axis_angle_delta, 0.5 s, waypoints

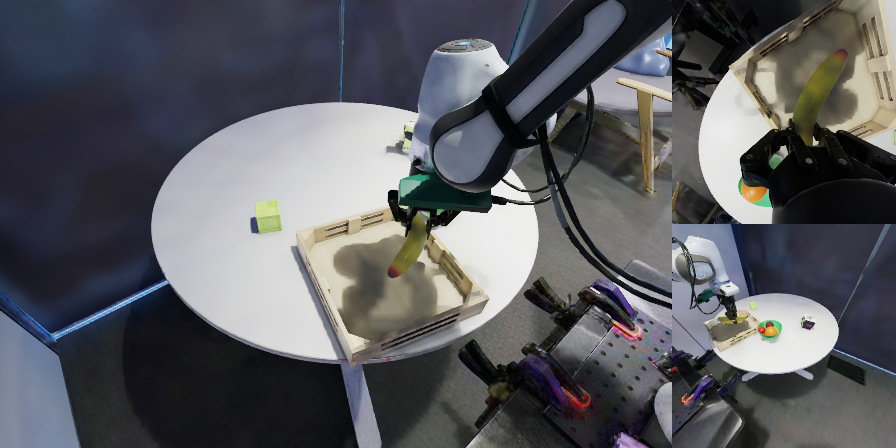R 489 65 108, 0 0 -100, 71 70 0, 35. Camera 208 491 601, 56 -44 -70, -61 -79 1

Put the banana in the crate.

position: 1.7 3.2 -6.8; rotation: -0.07 0.01 -1.00 1.3; gripper: 0.0
